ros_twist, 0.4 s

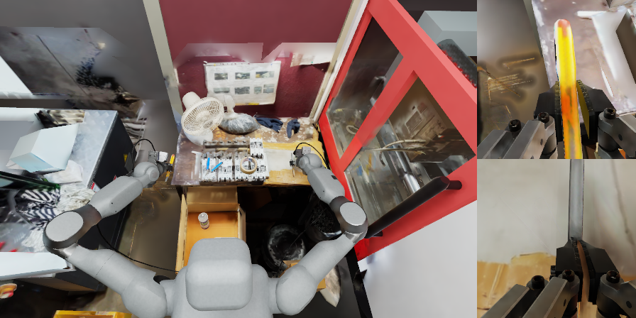R 716 -399 52, 50 1 -86, 1 -100 0, 7. L 639 297 159, 61 -8 -79, -14 -99 0, 14. Camera -83 -27 1283, 56 -3 -83, -2 -100 3

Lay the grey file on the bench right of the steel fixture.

right_twist: {linear: {x: 0.020, y: -0.001, z: -0.067}, angular: {x: 0.01, y: 0.00, z: 0.00}}
right_gripper: {position: 0.000}
left_twist: {linear: {x: 0.000, y: 0.000, z: 0.000}, angular: {x: 0.00, y: 0.00, z: 0.00}}
left_gripper: {position: 0.000}
